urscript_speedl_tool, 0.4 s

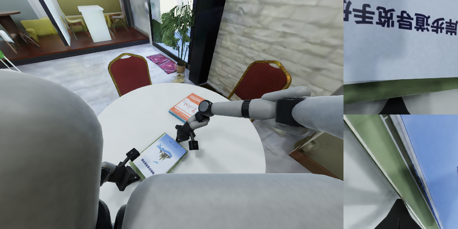R 26 573 351, -49 86 -14, -82 -51 -27, 0. L -153 576 165, 55 83 9, 67 -37 -64, 0. Base. Camera 590, 0 72 69, 100 0 0

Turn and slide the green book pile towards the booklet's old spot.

speedl(in_tool([-0.016, -0.064, -0.024, 0.09, -0.04, 0.04]), a=5) # right
rq_move(255) # right
speedl(in_tool([-0.063, -0.011, -0.015, 0.04, -0.08, -0.04]), a=5) # left
rq_move(255) # left
set_base([0.000, 0.000, 0.000])
